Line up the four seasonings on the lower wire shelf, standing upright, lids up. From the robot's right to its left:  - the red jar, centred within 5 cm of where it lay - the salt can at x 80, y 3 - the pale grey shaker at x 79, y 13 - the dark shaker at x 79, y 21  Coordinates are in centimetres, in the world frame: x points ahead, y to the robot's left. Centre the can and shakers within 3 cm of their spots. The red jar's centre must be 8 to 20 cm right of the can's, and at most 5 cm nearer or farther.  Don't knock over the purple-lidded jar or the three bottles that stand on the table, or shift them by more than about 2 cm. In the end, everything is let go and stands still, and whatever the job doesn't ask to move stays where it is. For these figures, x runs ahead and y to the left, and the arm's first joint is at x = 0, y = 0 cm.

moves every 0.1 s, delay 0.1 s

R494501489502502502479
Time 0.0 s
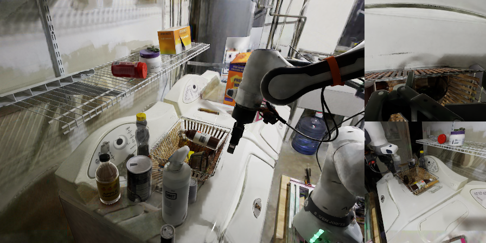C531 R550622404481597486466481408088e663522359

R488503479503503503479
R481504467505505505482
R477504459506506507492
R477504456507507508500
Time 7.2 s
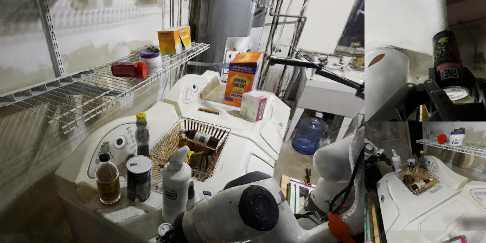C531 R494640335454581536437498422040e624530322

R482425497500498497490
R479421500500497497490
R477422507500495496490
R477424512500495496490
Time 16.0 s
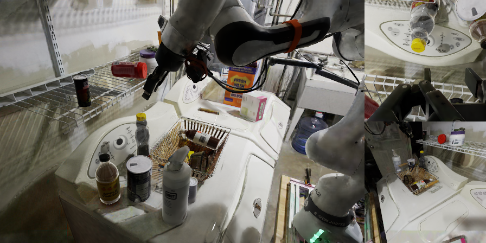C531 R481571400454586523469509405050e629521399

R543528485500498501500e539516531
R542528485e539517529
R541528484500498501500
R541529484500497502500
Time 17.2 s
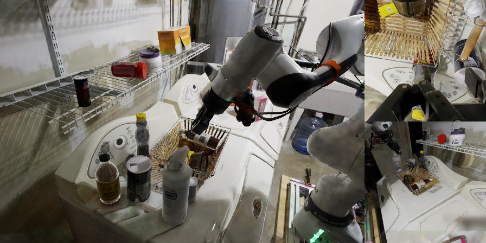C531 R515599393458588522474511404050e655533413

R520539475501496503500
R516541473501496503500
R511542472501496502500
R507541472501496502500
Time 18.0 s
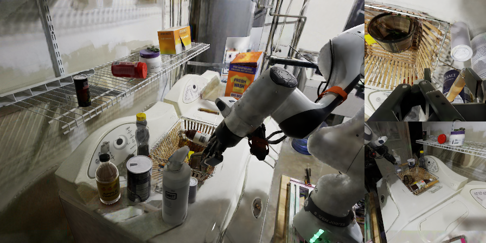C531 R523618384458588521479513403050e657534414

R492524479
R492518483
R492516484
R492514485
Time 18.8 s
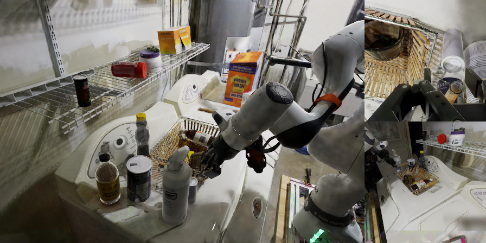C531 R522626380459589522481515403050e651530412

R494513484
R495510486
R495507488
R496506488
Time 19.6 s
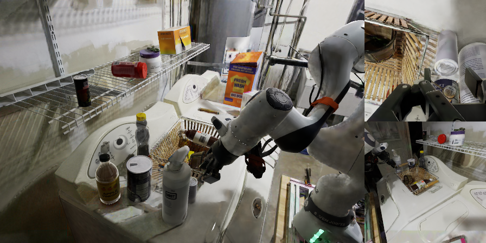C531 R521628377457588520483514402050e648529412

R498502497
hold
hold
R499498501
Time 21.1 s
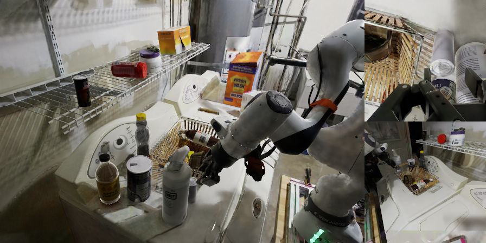C531 R520629376457588520483513402050e647528411

R491519505
R490521505
R490517503
R491515503
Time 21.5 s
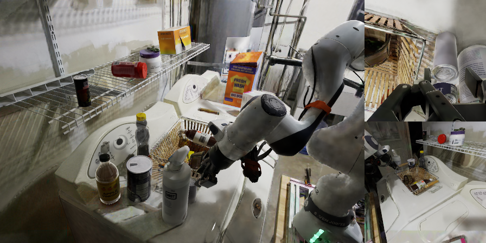C531 R519634378458589518484512402050e643527410

R491513502
R492512502
R493509502
R493509501
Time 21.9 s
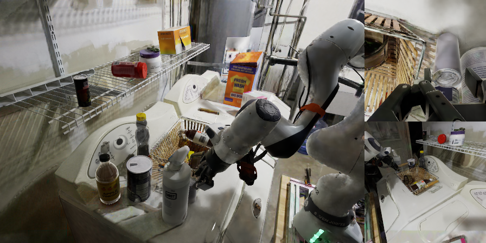C531 R517637378458589519484513402050e640525408

R493509501
R493510501
R494509501
R496506501
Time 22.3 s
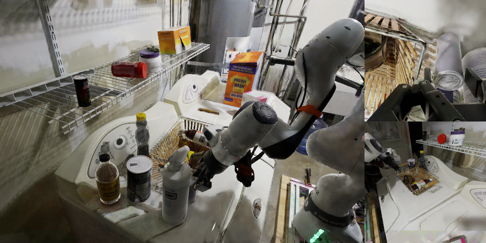C531 R516639379458589519484513402050e637524406

R497504500
R497502500
R498502499
R498502499
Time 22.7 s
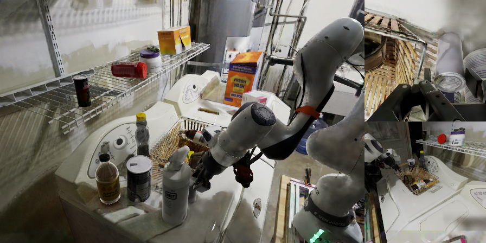C531 R516639379458589519483513402050e636524405

R498502499
R499502500
hold
hold
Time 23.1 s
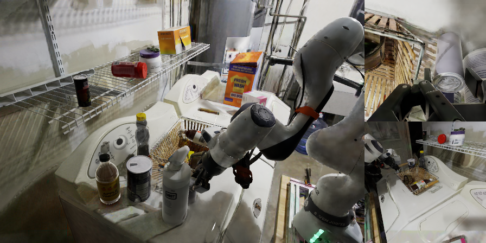C531 R515640379458588520483514402050e635523404

hold
hold
hold
R500499500500500500460
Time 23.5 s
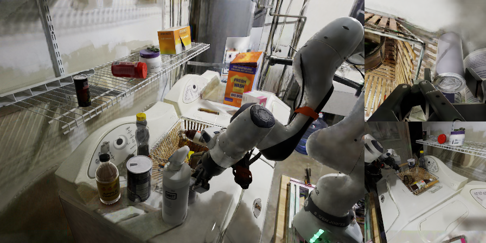C531 R515640379458588520483514402050e634523404

R500499499500500500460
R500499499500500500460
R501500500500500500460
R501500500500500500460
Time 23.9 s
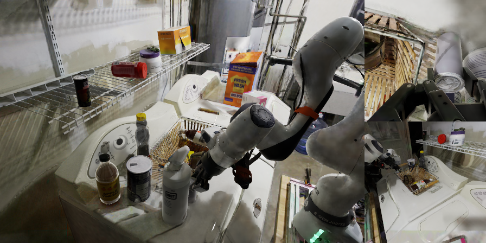C531 R515640379458588520483514402042e634523404

R501500500500500500460
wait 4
R509492495499502500490
R517485491499504500490
R525476486498505501490
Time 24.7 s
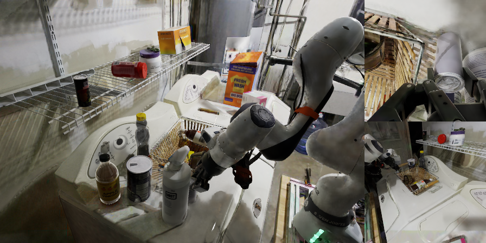C531 R516639378458588521482514403042e637524405

R531470484496507501490
R535460482494509501490
R538452480492512501490
R529439488492512502490
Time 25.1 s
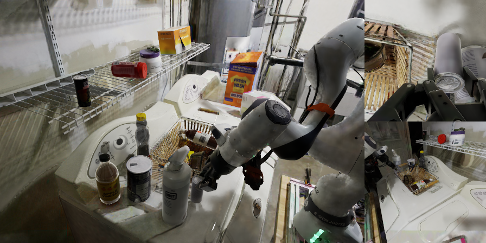C531 R522630372458588521474511404042e646528410

R519430496493512502490e542534529
R506426509494509501490e528527524
R495424518495507500490
R486425522496505499490
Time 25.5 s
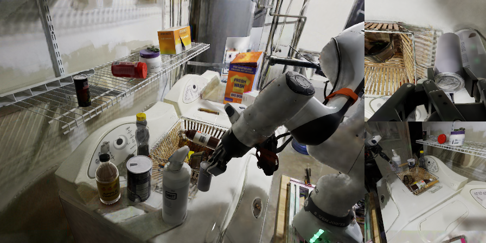C531 R524610373456588521463503407042e655535416

R481427524497503498490
R478430525498501497490
R475432525499500496490
R471435526500500496490
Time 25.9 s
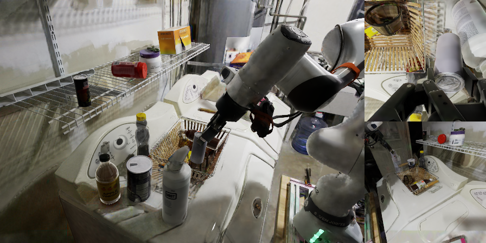C531 R517588382455587519459499409042e655536418

R465438527500500495490
R460445527500500495490
R457450526500500495490
R458458523501500495490
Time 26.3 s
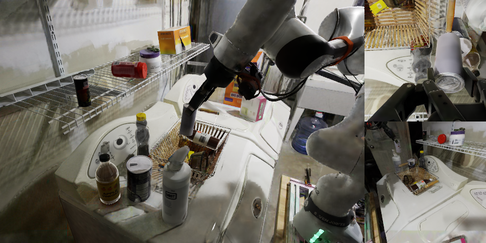C531 R506572391455587519458498409042e648533416

R461464520501500495490
R462470518501499495490e458480478
R463473517501499495490e459482478
R462476517501499495490
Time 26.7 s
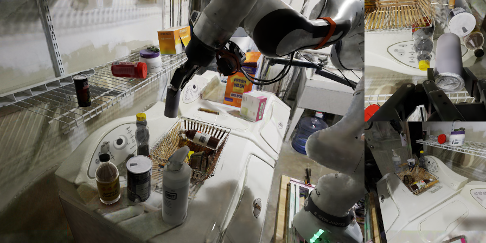C531 R494563398455587520457498410042e638528412

R462477517500499495490
R461479517500499496490
R459480517501499496490
R457481517501499497490
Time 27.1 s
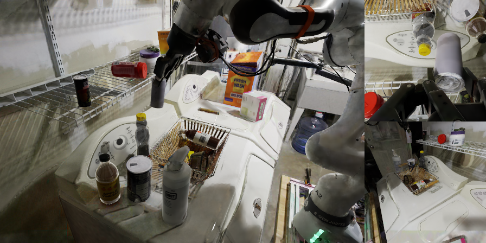C531 R483559403457588519457498410042e627525408

R455482517
R454482517
R455482517
R456481517
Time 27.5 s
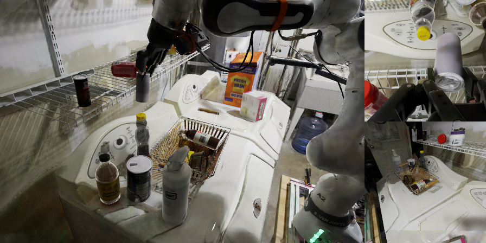C531 R470558409459589519456499410042e614524402

R457481516
R458482516
R460487516
R461493518499497497490
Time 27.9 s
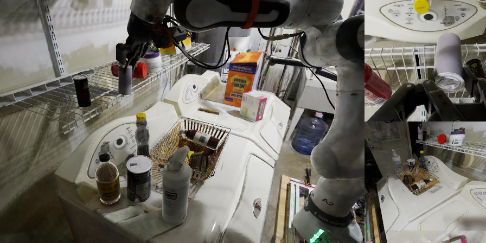C531 R456553414457587523455501411042e599527398

R458501518497496497490
R458510517496496497490
R461516515496496497490e442540496
R469517512496496496490
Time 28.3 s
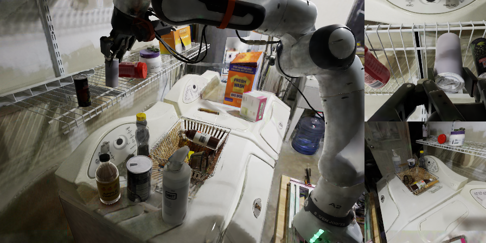C531 R444553419457587524455502411042e586535398

R477518509496496496490
R484517506497496497490
R489516505497497497490
R492516505498497497490
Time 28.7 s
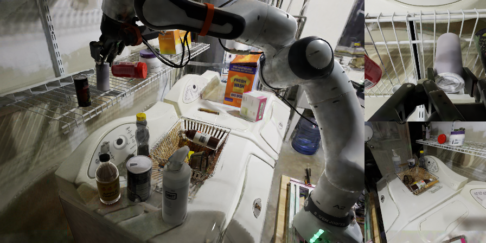C531 R438557422457588522455500411042e577542397

R494514503499497497490
R497514501499497497490
R499514500499497497490
R500514500499497497490
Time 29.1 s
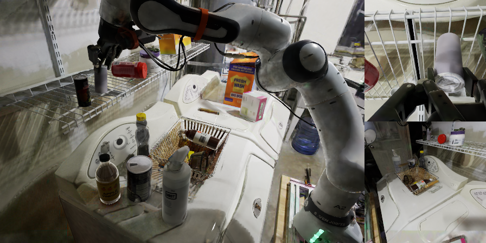C531 R436560423458588521455500411042e575544397

R500515501499497498490
R500514500499497498490
R501512500500497498490
R501509500500497498490
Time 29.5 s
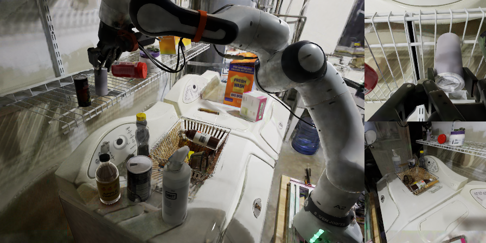C531 R436562423458588521455500411042e574544398

R501508500500497499490
R501507500500497499490
R501507500500497499490
R501506500500497499490
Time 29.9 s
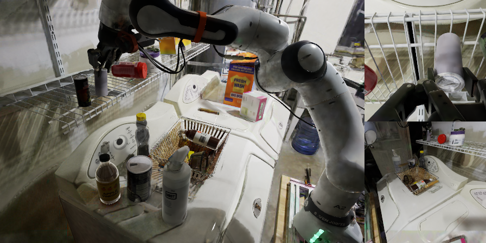C531 R436563423458589521456500410042e575544398

R501504499
R502504498
R502504497
R502504497
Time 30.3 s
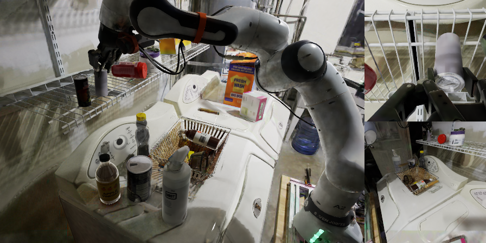C531 R435563423458588521458501409042e575544399

R502504497
R502504497
R502499498501500497490
R502495498504500496490
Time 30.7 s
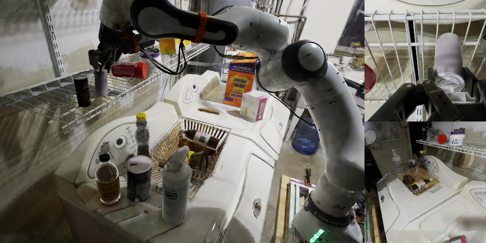C531 R436563423458588520458501409042e575544398

R502495499507501494490
R501495501510502494490
R500498502509502496490
R498500504506502498490
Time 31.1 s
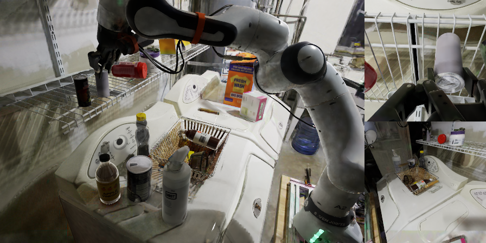C531 R436563421462589525459509409042e573544396

R500501507504502499490
R500503508503502499490
R500503508503502499490
R500503508503502499490
R500503508503502499490
R500503508503502499490
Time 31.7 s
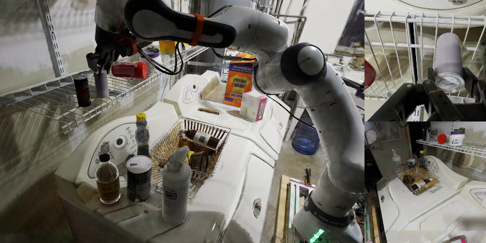C531 R436563421462589526460510409042e573545395

R500503507502502499490
R500503504
R500503502
R500503501
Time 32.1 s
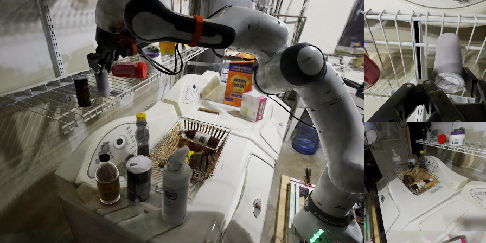C531 R436563423462588528459512410042e573545395

R500503500
R500503500
R500502500500501499521
R500502500500501499521
R500503500500501499521
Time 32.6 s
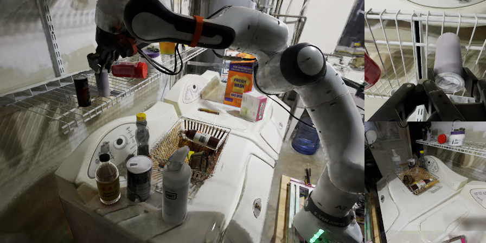C531 R437564423463588529459513410049e572545395

R499500499499501500514
R498495498499501501505
R499492498
R499492498
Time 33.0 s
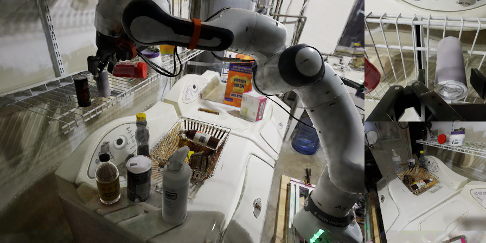C531 R436565423464589529459513410063e572545395

R499494499
R499497500
hold
hold
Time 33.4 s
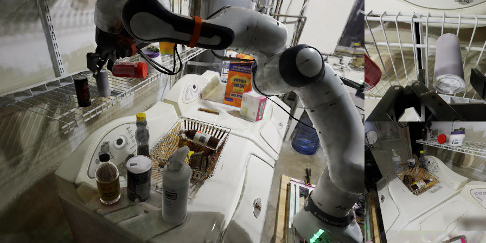C531 R436563423464588529458512410063e571545394

R499502500
R506488496500499501500
R513473492500498501500
R523467497501495505524
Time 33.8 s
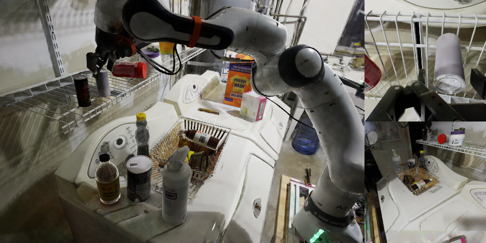C531 R436562423463588529458511410063e573544395

R524472499501495504524
R534477507502492507522
R538490515503489509512
R544501521504487512500
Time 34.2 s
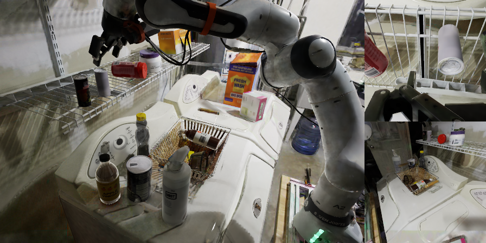C531 R441551424453584525462506408088e584537399

R549512528504488510500e592451501
R550521530504489508500e582459491
R547527532504493504500
R541527533504495502500
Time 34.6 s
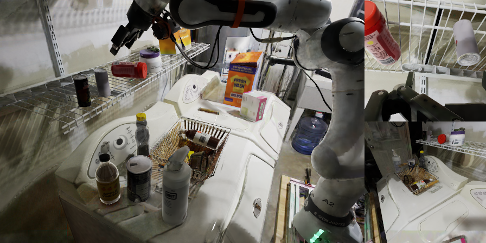C531 R452548435439577518473502404088e604528404

R535525533503496501500
R530522533502496502500
R527519534501496502500
R524517532500496503500
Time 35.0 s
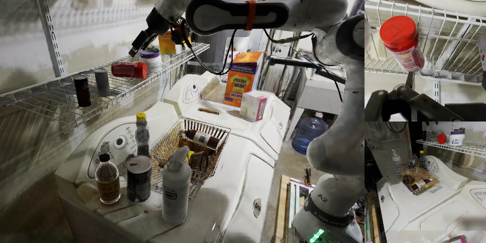C531 R462552448437576519475504403088e615526406

R516514520499496503500
R513513516498495504500
R511512512498495504500
R510511511499495504500e514501505
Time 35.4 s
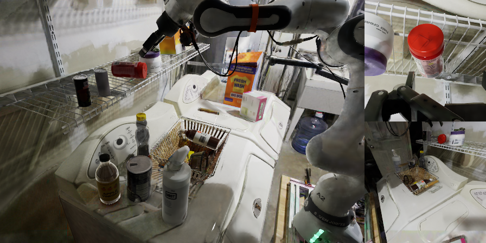C531 R466554457435574518477503403088e619527410

R510511510499495503500e513500503
R507509504499496502500
R506508502499497502500
R505508501499497502500
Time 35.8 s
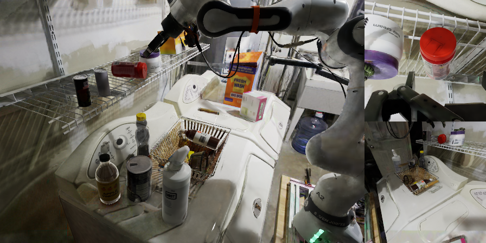C531 R468555462433573515479501402088e622528412

R506508501500497502500
R506508502500497502500
R506508502499497502500
R506507502499497503500
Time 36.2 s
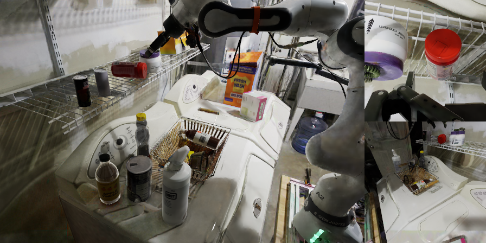C531 R470556464433573514480501402088e623529414

R505507500499497502500
R504506498499498502500
R503505495
R502505494
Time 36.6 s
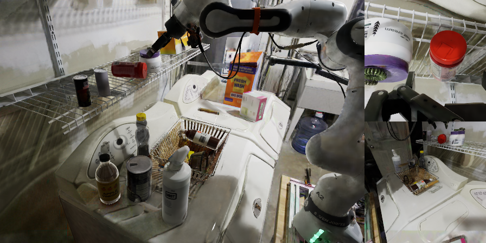C531 R470556466432572513481500402088e624529415

R502504493
R502504493
R503505495
R503504498
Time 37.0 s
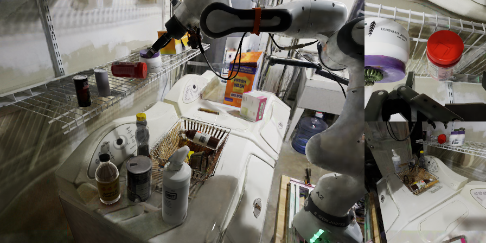C531 R470557464431571511483499402088e624529415

R502503500
hold
hold
hold
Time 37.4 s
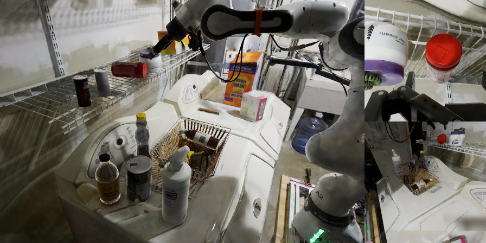C531 R471558464431571511483499401088e625529415

hold
hold
hold
hold
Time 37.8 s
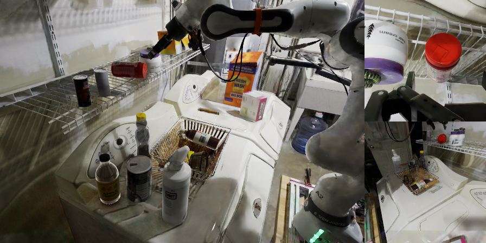C531 R471557464431571512482500402088e625528414

hold
hold
hold
hold
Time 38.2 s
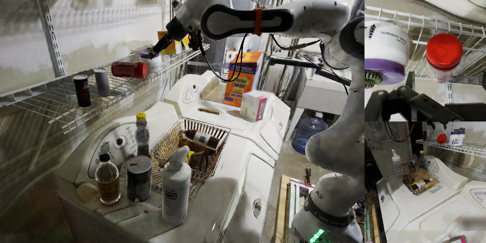C531 R471557464431571513482500402088e625528413

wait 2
R493504499504499499500
R488510498508499498500
R479518498514499495500
R473524499519499492500
